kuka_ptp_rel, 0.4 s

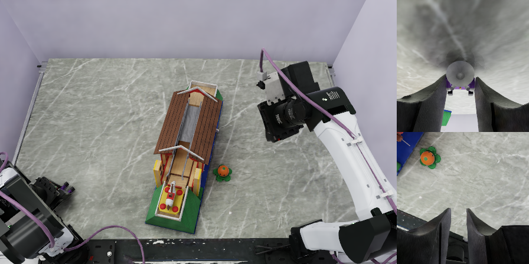R joints 17 75 81 -71 -5 -7, 253 -213 242, 41 22 -89, 43 -90 -2, 19. L joints 43 76 30 -45 12 -99, 181 384 18, 17 -14 -97, 60 80 -1, 33. Camera -189 9 974, 52 -4 -85, -2 -100 3

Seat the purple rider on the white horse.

R: GRIP(19.7)
L: PTP_REL {A1 -8.13, A2 -3.26, A3 4.17, A4 -1.70, A5 -9.64, A6 2.80}
L: GRIP(0.0)
